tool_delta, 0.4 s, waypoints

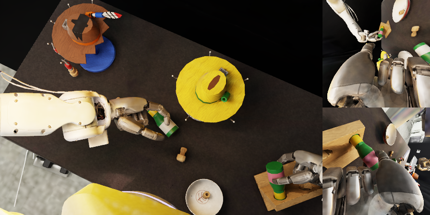R 342 852 -15, -54 73 -42, -48 -67 -56, 44, tips -47 -67 197, -44 -123 201, -22 -78 100, -2 -81 93, 16 -87 81. L 1 734 103, 74 35 -58, 24 66 71, 48, tips -48 67 193, -46 129 199, -20 79 100, 0 81 94, 18 85 83. Camera 955, 0 98 22, 100 0 0

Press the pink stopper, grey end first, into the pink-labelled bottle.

R523500515500500500456t500500500i500500500m500500500 L500500500500500500502t500500500i500500500
